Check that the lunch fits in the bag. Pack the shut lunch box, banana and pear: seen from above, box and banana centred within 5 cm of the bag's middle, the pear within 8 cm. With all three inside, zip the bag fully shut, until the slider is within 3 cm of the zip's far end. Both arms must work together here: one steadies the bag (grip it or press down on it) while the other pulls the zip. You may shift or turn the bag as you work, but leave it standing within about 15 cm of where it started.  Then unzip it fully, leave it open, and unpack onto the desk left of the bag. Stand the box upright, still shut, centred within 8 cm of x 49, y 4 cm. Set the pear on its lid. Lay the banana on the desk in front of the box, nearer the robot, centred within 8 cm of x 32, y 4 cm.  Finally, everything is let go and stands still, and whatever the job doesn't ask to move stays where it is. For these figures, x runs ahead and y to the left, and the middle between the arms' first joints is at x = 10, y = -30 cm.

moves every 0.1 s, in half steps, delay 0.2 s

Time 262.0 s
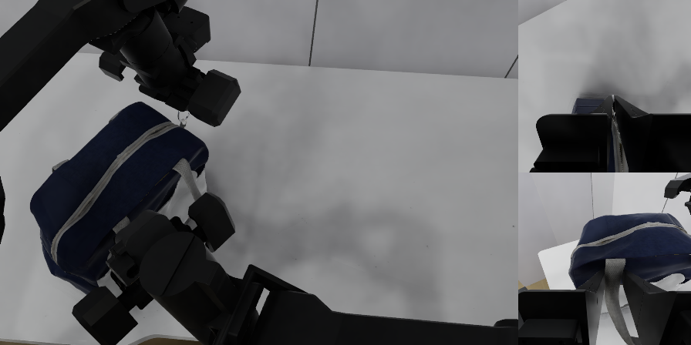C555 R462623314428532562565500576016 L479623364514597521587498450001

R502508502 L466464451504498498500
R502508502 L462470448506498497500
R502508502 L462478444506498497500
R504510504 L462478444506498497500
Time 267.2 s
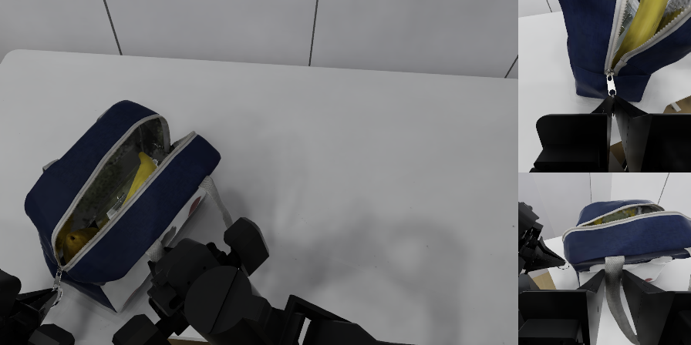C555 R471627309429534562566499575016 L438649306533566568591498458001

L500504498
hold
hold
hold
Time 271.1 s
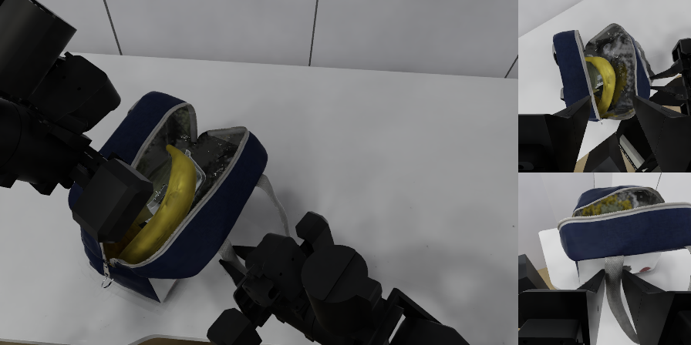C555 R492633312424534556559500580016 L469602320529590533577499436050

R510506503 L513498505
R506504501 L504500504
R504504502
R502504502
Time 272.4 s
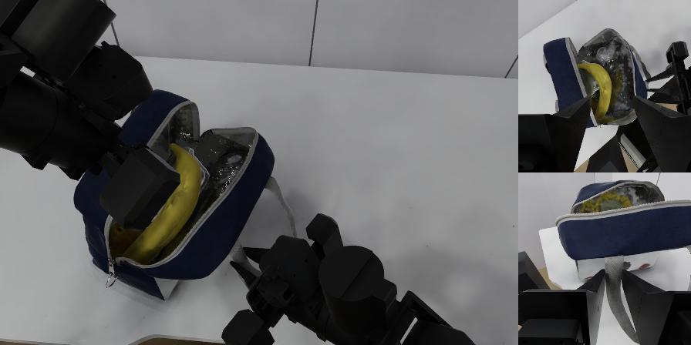C555 R495635312423533555558500581016 L474602322530590531574498433051

L536512530494446499500
L540514532494442499500
L540514530494442499500
L529526525492452503500
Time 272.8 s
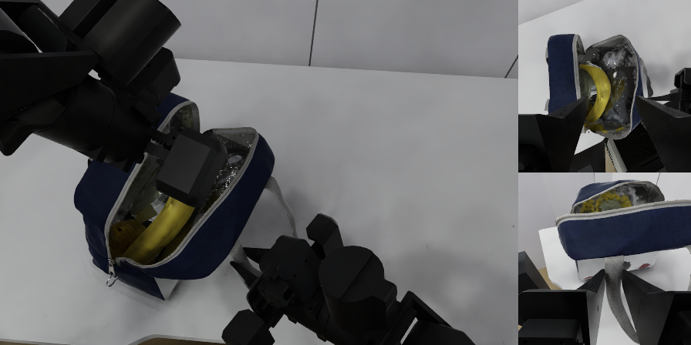C555 R495635312423533555558500581016 L479604327522591534588496453057

L518536520491462509500
L505554511488476515500
L496562504488486517500
L494558501488492515500
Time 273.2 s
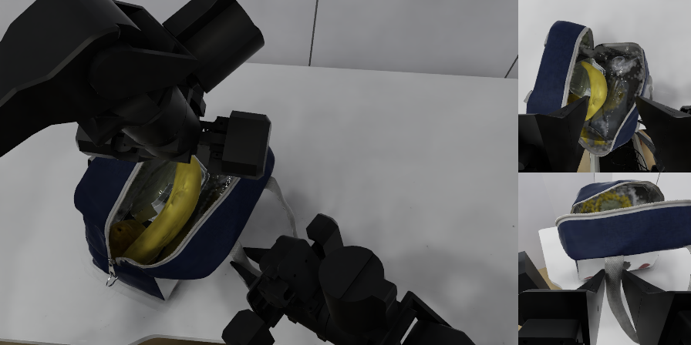C555 R495635312424533555559500581016 L485611333505594534599499487057

L496532500493496509500
L498510502
hold
hold
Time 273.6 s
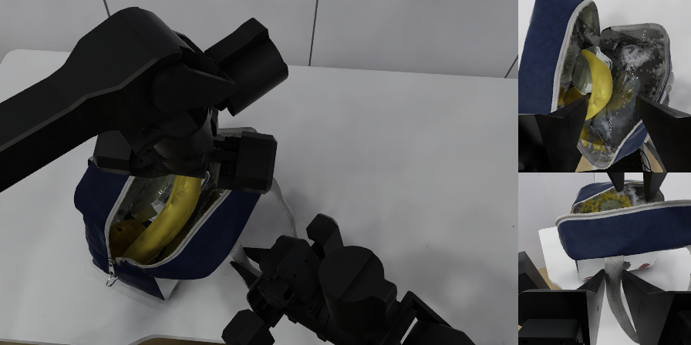C555 R495635313424533555559500581016 L485620334495596528599507492057

L496508504498496500500
L493518507496492500500
L489534511492486503500
L487546513488482503500
L489546513490486503500
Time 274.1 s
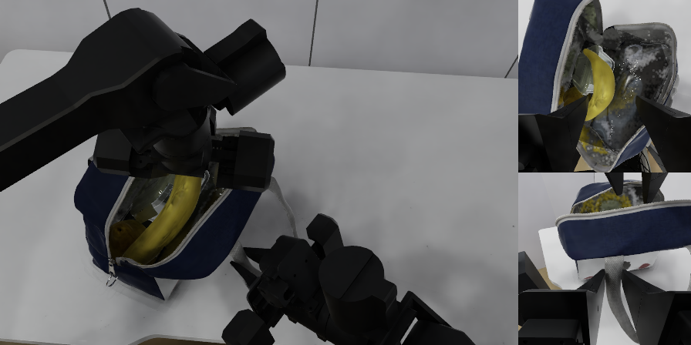C555 R495635313424533555559500581016 L484622335494596526600507495057

L493540511494492501500
L497532506
L498526504
L500516504
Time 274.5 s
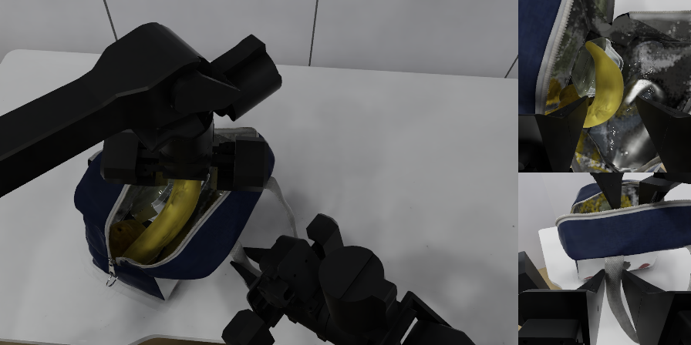C555 R495635313424533555559500581016 L482631338491598520600509503057

L500510502
L500504500
hold
hold
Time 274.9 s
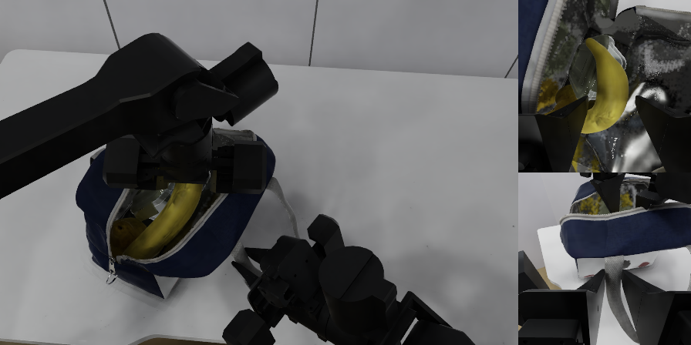C555 R495636313424534556559500581016 L481634338491598520600508504057

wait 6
L500506500
L500506502
L498510502
L500510500
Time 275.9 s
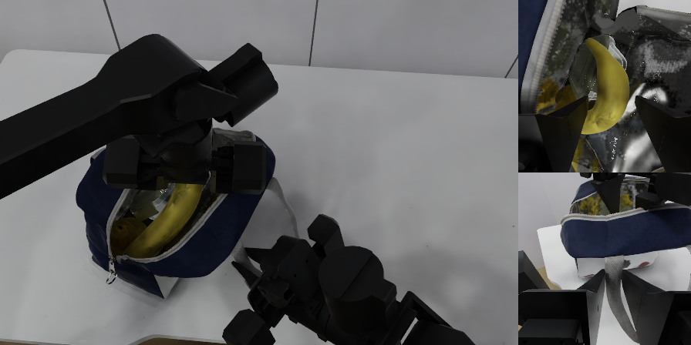C555 R495636313424534556559500581016 L481634339491597521600509504056

L500512500
L500508500
R498496500 L500508500
R498496502 L502508500498500500500
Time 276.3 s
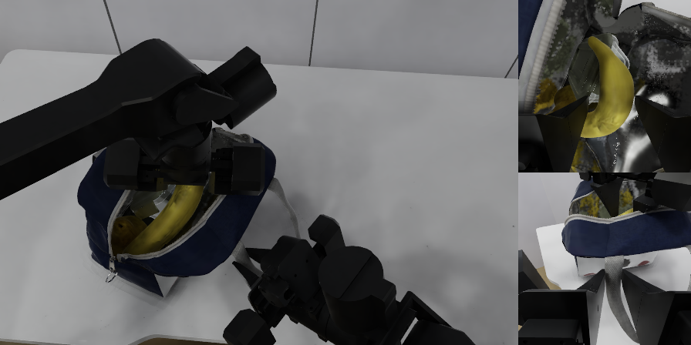C555 R496636313425535556560500580016 L481636339490597521600509504056

R498496500 L502508498
R500496500 L502508500
L502508498
L500500500
L500500500
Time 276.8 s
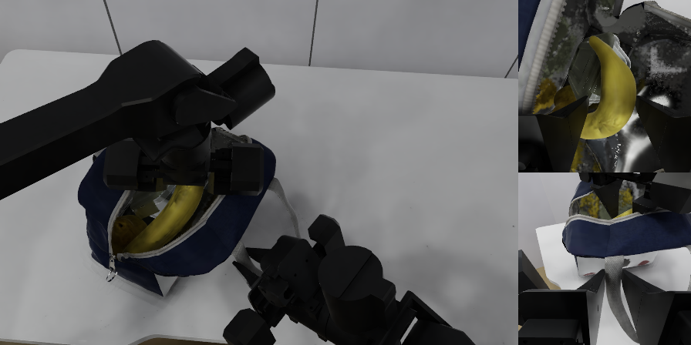C555 R496636313425535556560500580016 L480636340490597521599509504056

hold
hold
L500504500500500500492
L500504500500500500492
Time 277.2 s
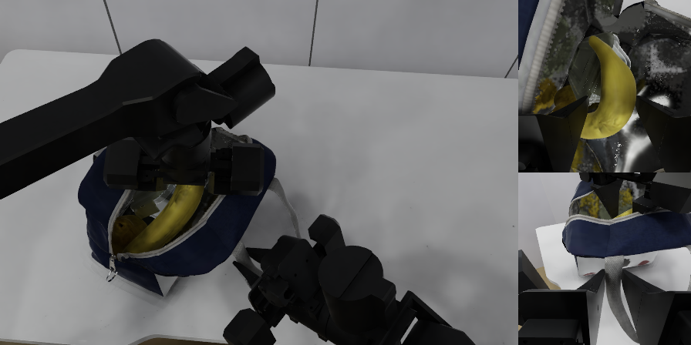C555 R496636313425535556560500580016 L480636340490597520599509504056

L500502498500500500485
L502502498500500500485
L500502500500498500485
L500502500500500500485
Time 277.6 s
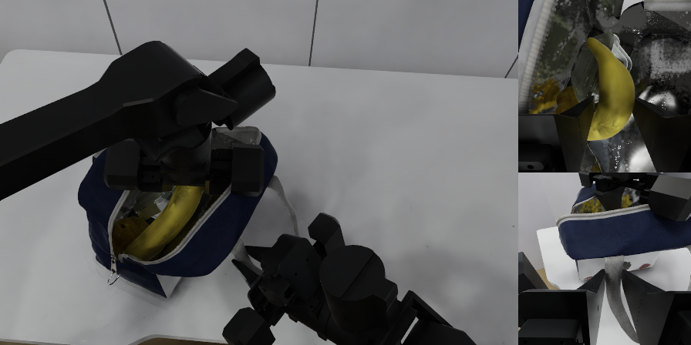C555 R495635313424534556560500580016 L480636339490597521599509504039

L500500500500500500485
L500500500500500500485
L500500500500500498485
L502500500500500498492
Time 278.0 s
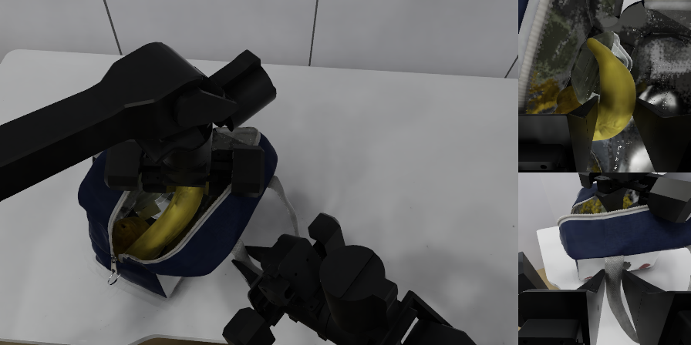C555 R495635313424534556560500580016 L480637339490597521599510504032

L500500500500500500492
L500498500500500500492
hold
hold
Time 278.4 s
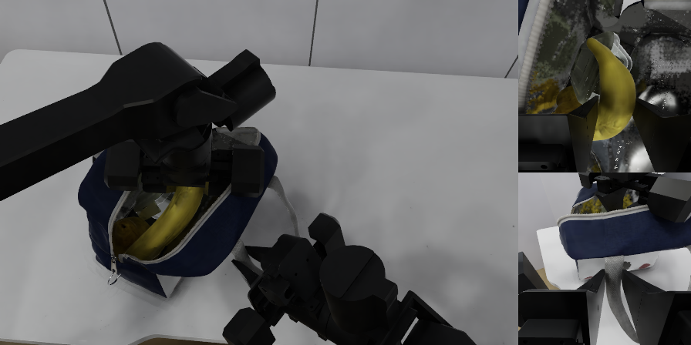C555 R495635313424534556560500580016 L480637339490597521599509504032

hold
L502490498
L504480498
L506462497
L506452495
L506444495506500495490
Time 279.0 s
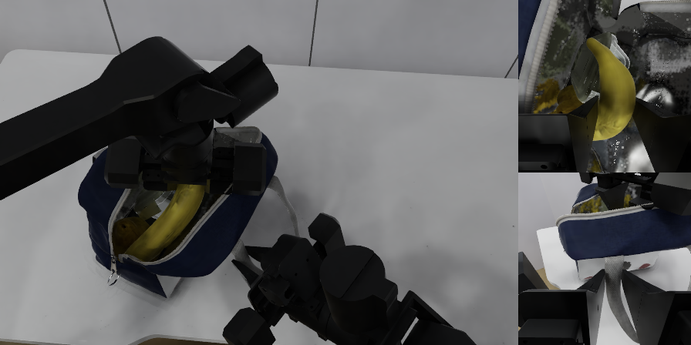C555 R495635313424534556560500580016 L481634339490597520600509503032

L506440495509502491490
L508436497511504487490
L508430497514504484490
L510430499516498482490
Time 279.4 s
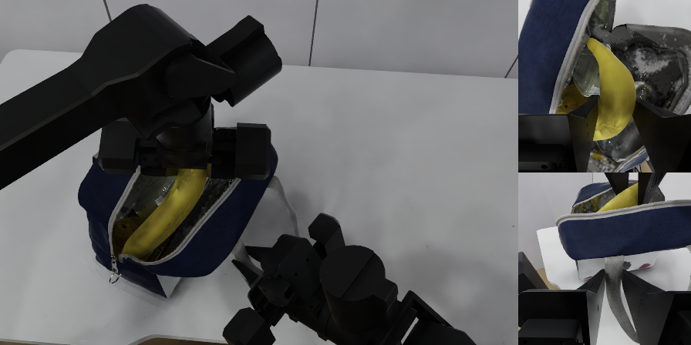C555 R495635313424534556560500580016 L483623338495597524600505503032

L512430499518494482490
L508440499516494484490
L506450499515494486490
L504466500511496491490
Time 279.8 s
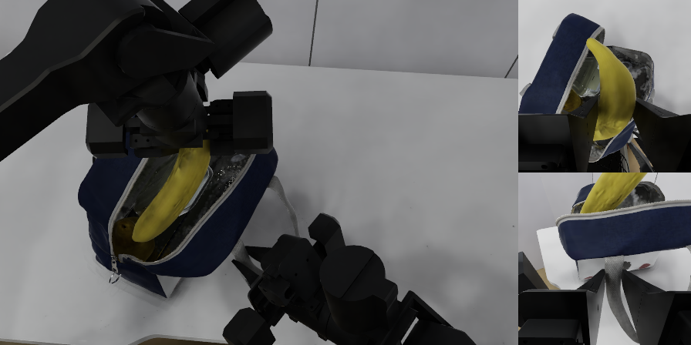C555 R495635313424534556560500580016 L486610338506594534600493503032

L502476502508496495490
L500488502
L498494500
hold
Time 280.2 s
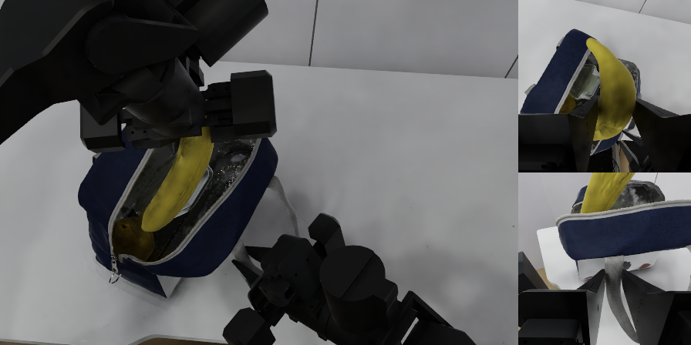C555 R495635313424534556560500580016 L487603338510591540599487505032

hold
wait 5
L504474498510508497490
L507452493518518496490
L508420485530530495490
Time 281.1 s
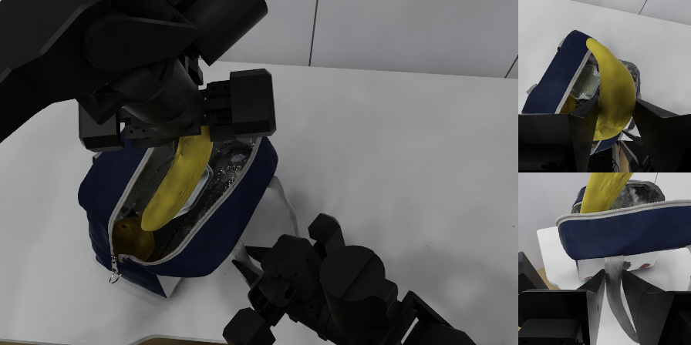C555 R495635313424534556559500580016 L487603338510591540599487505032

L510404481536536494490
L488416481532536502490
L466436482526534513490
L428472482517530528490
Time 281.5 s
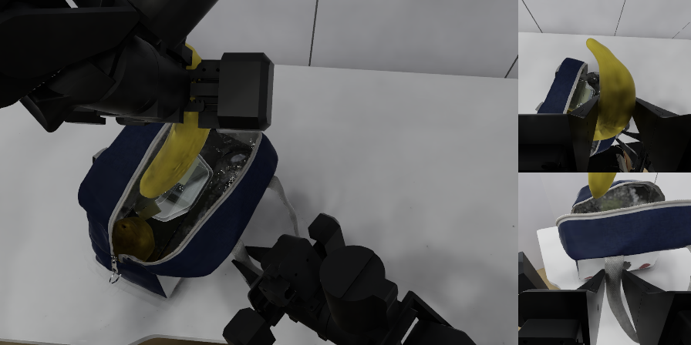C555 R495635313424534556559500580015 L489586334524581554597484482031

L399498481510526539490
L383514481507524546490
L381516479507524547490
L383522481505524546490
